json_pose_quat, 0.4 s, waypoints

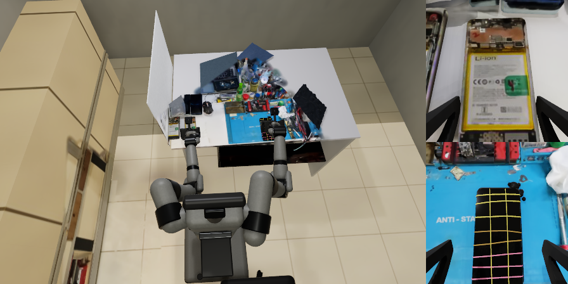R 564 -370 100, 64 -1 -76, -1 -100 0, 89. L 602 117 17, 71 2 -71, 3 -100 0, 75. Camera -158 4 1315, 46 -2 -89, -6 -100 -1
{"right": {"position": [0.564, -0.370, 0.100], "rotation": [0.004, 0.939, -0.006, 0.343], "gripper": 0.089}, "left": {"position": [0.602, 0.117, 0.017], "rotation": [0.007, -0.924, -0.015, -0.382], "gripper": 0.075}}

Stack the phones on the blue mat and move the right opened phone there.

{"right": {"position": [0.564, -0.371, 0.101], "rotation": [0.006, 0.942, -0.008, 0.335], "gripper": 0.090}, "left": {"position": [0.601, 0.118, 0.022], "rotation": [0.009, -0.925, -0.018, -0.380], "gripper": 0.034}}
